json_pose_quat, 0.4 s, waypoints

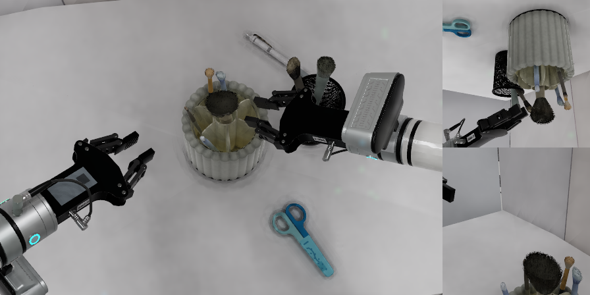R 424 -51 175, 47 76 -45, 85 -53 -2, 27. L 366 114 259, 52 -77 -37, 83 56 0, 18. Camera 96 49 1029, 32 -5 -95, -14 -99 0
{"right": {"position": [0.424, -0.051, 0.175], "rotation": [0.262, -0.747, -0.407, -0.456], "gripper": 0.027}, "left": {"position": [0.366, 0.114, 0.259], "rotation": [0.496, 0.387, 0.731, -0.263], "gripper": 0.018}}

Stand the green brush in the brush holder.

{"right": {"position": [0.395, -0.209, 0.154], "rotation": [0.179, -0.815, -0.317, -0.452]}}
